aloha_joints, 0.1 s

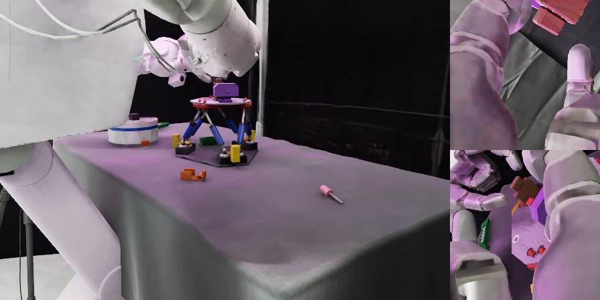R joints -17 -76 86 131 104 -27 -33, 338 -115 289, 83 51 23, 53 -85 -2, 50, tips -56 -67 199, -53 -127 198, -27 -78 95, -8 -80 90, 11 -87 79. L joints 46 -50 38 101 -90 8 9, 440 37 217, -11 -78 -61, 96 -24 14, 37, tips -52 72 195, -51 119 195, -30 81 94, -8 84 90, 10 90 79. Camera -225 -891 267, 58 78 -22, 80 -60 0
[0.809, -0.866, 0.666, 1.755, -1.577, 0.140, 0.155, 0.38, -0.052, 0.072, 0.195, -0.051, 0.119, 0.195, -0.030, 0.081, 0.094, -0.008, 0.084, 0.090, 0.010, 0.090, 0.079, -0.293, -1.328, 1.500, 2.279, 1.812, -0.479, -0.581, 0.53, -0.056, -0.067, 0.199, -0.053, -0.127, 0.198, -0.027, -0.078, 0.095, -0.008, -0.080, 0.090, 0.011, -0.087, 0.079]

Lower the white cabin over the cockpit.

[0.645, -0.849, 0.852, 1.750, -1.650, 0.150, 0.235, 0.42, -0.052, 0.072, 0.195, -0.051, 0.118, 0.195, -0.030, 0.081, 0.094, -0.008, 0.084, 0.090, 0.010, 0.090, 0.079, -0.293, -1.328, 1.500, 2.279, 1.812, -0.479, -0.581, 0.57, -0.056, -0.067, 0.199, -0.052, -0.126, 0.198, -0.027, -0.078, 0.095, -0.008, -0.080, 0.090, 0.011, -0.087, 0.079]
